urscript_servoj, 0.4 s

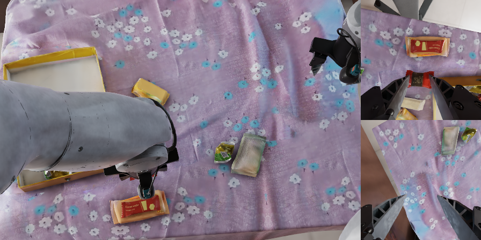R joints 54 -63 -121 -105 6 -32 4, 294 -444 157, 0 0 -100, 71 71 0, 65. L joints -27 -101 57 -103 -10 -9 -29, 313 -13 66, 6 2 -100, 22 97 3, 40. Camera 100 2 825, 34 -17 -93, -44 -90 0
servoj([0.9469, -1.1007, -2.1059, -1.8269, 0.1089, -0.5556, 0.0766]) # right
rq_move(53) # right
servoj([-0.4742, -1.7602, 0.9939, -1.7969, -0.1781, -0.1528, -0.5036]) # left
rq_move(132) # left

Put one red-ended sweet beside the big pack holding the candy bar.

servoj([-0.3794, -1.7731, 0.9446, -1.7409, -0.1602, -0.1747, -0.5640]) # left
rq_move(145) # left
